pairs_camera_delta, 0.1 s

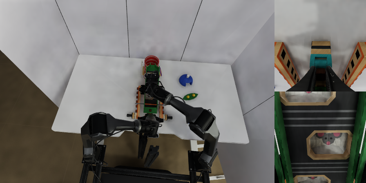R 86 -9 995, 5 -1 100, 100 6 -4, 80. L 76 153 985, 2 -7 100, -100 -6 2, 13. Camera 993, 1 -49 -87

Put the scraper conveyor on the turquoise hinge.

R: position x=-1 y=+0 z=+7 rotation rx=+0.1 ry=-0.2 rz=-0.3 grip=-40 | L: position x=+0 y=+0 z=+0 grip=-13
